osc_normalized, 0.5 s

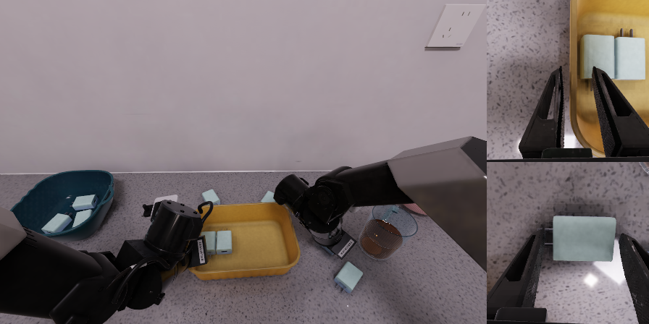R 394 -173 27, 30 -38 -87, -79 -61 0, 60. L 362 142 66, 68 -7 -73, 7 -98 16, 27. Camera 120 31 489, 77 -1 -64, -1 -100 0

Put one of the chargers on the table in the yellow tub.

[-0.007, 0.001, -0.008, -0.008, -0.002, 0.008, 0.95, -0.005, -0.002, 0.004, -0.011, -0.003, -0.012, 0.98]
